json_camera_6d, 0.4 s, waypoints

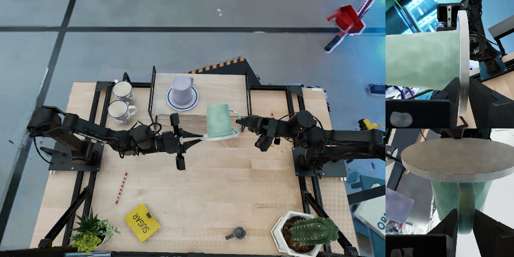R 158 -23 814, -98 -15 -10, 8 11 -99, 12. L 24 32 812, 99 -13 6, 12 99 12, 7. Camera 1026, 0 -40 -92
{"right": {"position": [0.158, -0.023, 0.814], "rotation": [-0.159, 0.982, 0.100, 0.080, 0.114, -0.990], "gripper": 0.012}, "left": {"position": [0.024, 0.032, 0.812], "rotation": [0.074, 0.109, -0.991, 0.125, 0.985, 0.118], "gripper": 0.007}}

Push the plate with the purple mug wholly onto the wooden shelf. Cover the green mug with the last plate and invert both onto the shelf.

{"right": {"position": [0.160, -0.013, 0.795], "rotation": [-0.227, 0.739, 0.634, 0.129, 0.668, -0.733], "gripper": 0.000}, "left": {"position": [0.024, 0.031, 0.812], "rotation": [0.150, 0.667, -0.729, 0.067, 0.729, 0.681], "gripper": 0.000}}
